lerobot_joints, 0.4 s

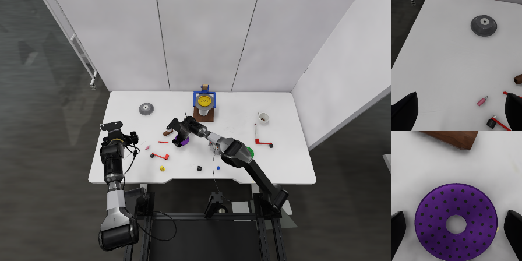R joints 51 149 -128 2 62 -8, 352 130 14, 12 22 -97, 84 -54 -2, 98. L joints 15 48 -43 -1 46 1, 237 370 247, 65 18 -74, 26 -97 -1, 84. Camera -151 46 1043, 47 0 -88, 2 -100 1
{"right_j1.pos": 50.9, "right_j2.pos": 149.1, "right_j3.pos": -127.8, "right_j4.pos": 1.6, "right_j5.pos": 62.0, "right_j6.pos": -8.4, "right_grip.pos": 98, "left_j1.pos": 14.6, "left_j2.pos": 48.1, "left_j3.pos": -42.9, "left_j4.pos": -0.7, "left_j5.pos": 46.0, "left_j6.pos": 0.8, "left_grip.pos": 85}

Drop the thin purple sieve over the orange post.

{"right_j1.pos": 50.9, "right_j2.pos": 149.3, "right_j3.pos": -127.9, "right_j4.pos": 1.6, "right_j5.pos": 62.0, "right_j6.pos": -8.4, "right_grip.pos": 58, "left_j1.pos": 15.3, "left_j2.pos": 48.4, "left_j3.pos": -42.9, "left_j4.pos": -1.4, "left_j5.pos": 46.1, "left_j6.pos": 2.1, "left_grip.pos": 85}
